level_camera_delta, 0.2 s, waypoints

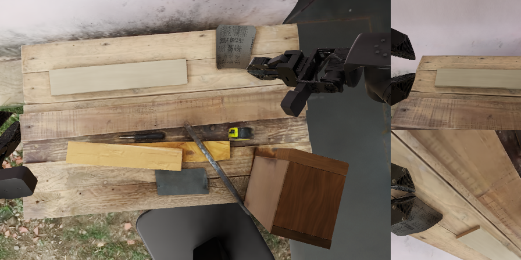R 162 729 240, -61 75 25, -60 -65 46, 8. L -412 552 66, -7 71 70, 7 70 -71, 24. Camera 758, 0 100 8, 100 0 0

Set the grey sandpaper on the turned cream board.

R494474502499498499492 L500500500500500500501
